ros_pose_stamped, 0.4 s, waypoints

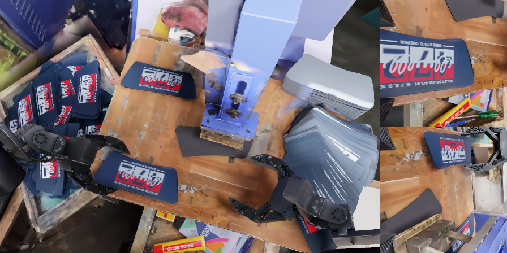R 321 -56 73, 26 81 -52, 96 -28 4, 103. L 277 229 26, 0 -63 -77, -100 4 -4, 91. Camera 171 25 841, 31 7 -95, 23 -97 0
right_pose: {position: {x: 0.3214, y: -0.0563, z: 0.0732}, orientation: {x: -0.693, y: -0.530, z: -0.402, w: 0.279}}
right_gripper: {position: 0.1030}
left_pose: {position: {x: 0.2768, y: 0.2292, z: 0.0258}, orientation: {x: 0.647, y: -0.685, z: 0.244, w: 0.231}}
left_gripper: {position: 0.0915}

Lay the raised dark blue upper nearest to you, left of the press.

right_pose: {position: {x: 0.4203, y: -0.0848, z: 0.0482}, orientation: {x: -0.624, y: -0.627, z: -0.316, w: 0.343}}
left_pose: {position: {x: 0.2690, y: 0.2541, z: 0.0078}, orientation: {x: 0.661, y: -0.671, z: 0.235, w: 0.241}}
left_gripper: {position: 0.1030}
